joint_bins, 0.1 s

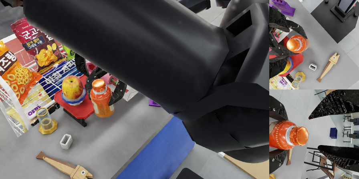R joints -66 -33 91 -85 -47 -1 48, 379 106 173, -26 87 -42, 96 29 0, 64. L joints -128 21 -126 -94 -22 -63 -34, 383 88 273, 0 1 -100, 69 72 1, 59. Camera -13 426 726, 44 -55 -71, -78 -62 0

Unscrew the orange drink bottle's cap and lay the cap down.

128 128 128 128 128 128 128 64 134 130 129 129 122 128 132 164
